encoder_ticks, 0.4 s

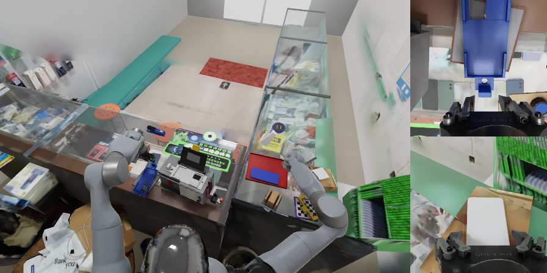R joints -149 -30 90 62 149 3 68, 549 -742 55, 13 -69 -71, -98 -19 1, 83. L joints 126 83 -31 -63 30 -40 -21, 686 224 73, 25 -9 -96, 33 94 0, 41. Camera -105 -49 1154, 67 -5 -74, -6 -100 1
353,1702,3070,2756,3738,2080,2817,83,3483,2991,1699,1333,2385,1595,1810,41

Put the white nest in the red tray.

371,1708,3071,2783,3734,2086,2840,84,3483,2991,1699,1333,2385,1595,1810,42
